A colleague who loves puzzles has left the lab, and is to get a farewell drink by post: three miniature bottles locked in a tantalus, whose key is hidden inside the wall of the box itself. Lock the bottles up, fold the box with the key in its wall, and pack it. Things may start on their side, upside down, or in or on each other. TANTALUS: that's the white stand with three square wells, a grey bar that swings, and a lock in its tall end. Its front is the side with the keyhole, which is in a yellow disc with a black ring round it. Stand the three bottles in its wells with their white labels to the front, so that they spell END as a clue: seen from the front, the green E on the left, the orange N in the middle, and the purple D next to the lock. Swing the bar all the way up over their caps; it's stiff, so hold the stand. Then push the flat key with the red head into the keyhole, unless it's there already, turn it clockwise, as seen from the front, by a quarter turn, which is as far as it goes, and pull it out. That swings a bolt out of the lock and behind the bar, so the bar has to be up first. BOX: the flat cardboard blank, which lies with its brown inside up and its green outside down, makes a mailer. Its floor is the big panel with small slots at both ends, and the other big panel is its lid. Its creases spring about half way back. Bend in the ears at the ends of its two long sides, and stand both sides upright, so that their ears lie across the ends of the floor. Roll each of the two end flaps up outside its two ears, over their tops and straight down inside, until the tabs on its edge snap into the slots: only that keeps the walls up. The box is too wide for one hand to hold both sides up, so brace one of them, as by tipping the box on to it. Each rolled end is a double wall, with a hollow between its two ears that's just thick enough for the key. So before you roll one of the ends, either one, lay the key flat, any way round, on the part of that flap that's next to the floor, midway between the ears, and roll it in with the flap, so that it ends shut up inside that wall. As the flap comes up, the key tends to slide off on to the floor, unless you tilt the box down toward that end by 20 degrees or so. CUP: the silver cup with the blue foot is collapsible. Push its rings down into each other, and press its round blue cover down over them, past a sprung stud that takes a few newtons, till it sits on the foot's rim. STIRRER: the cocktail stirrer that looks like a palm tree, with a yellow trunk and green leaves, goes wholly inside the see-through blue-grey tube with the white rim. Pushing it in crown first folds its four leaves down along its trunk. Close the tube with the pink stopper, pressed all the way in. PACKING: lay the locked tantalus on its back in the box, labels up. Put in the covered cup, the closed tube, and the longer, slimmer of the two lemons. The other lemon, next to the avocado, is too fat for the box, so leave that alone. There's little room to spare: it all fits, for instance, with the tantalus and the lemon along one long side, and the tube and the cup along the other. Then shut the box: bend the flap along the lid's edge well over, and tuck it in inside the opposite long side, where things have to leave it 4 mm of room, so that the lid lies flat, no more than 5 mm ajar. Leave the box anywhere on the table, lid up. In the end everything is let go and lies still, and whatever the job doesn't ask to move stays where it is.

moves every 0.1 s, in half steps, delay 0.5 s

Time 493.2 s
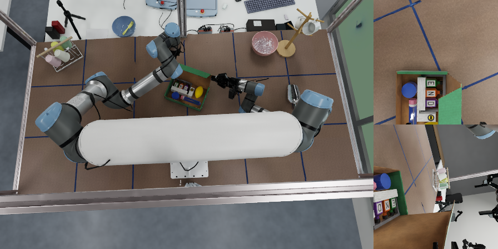C577 R536843409409521536488404525020 L478827429500600500535500594085

R512520507495494486500 L527510490
R527540514492490473500 L553520481
R553574525485482451491 L594532467500502500500
R574600536480476435491 L629540457
R592620543475472420486 L633546458500504498500
R603630548471470412486 L625552459
R602624546473470414490 L598564468
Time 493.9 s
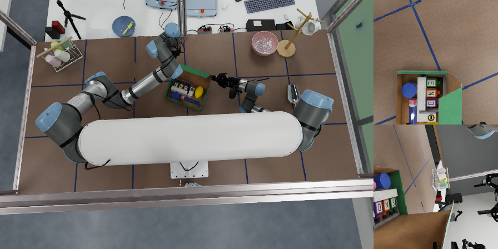C577 R537843410409522536486404525020 L478828428500600500535500594085

R600616544473470420491 L574576476
R582594535478476435493 L549596485
R567574526481480449494 L531612492
R543548517486488467500 L516606493
R525528509491492479500 L504598492
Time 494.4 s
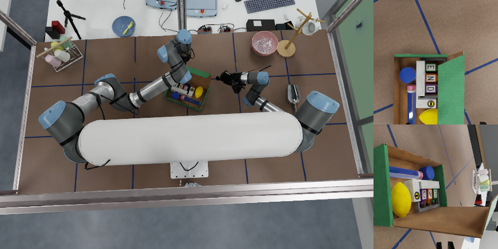C577 R547858415419555521452418530008 L494835423500600500536500593085

R514516505495496490500 L494570474
R506508502498498494500 L484546457
R502504502 L472534426506502498500
L464528404510502497500
L455538385516502495500
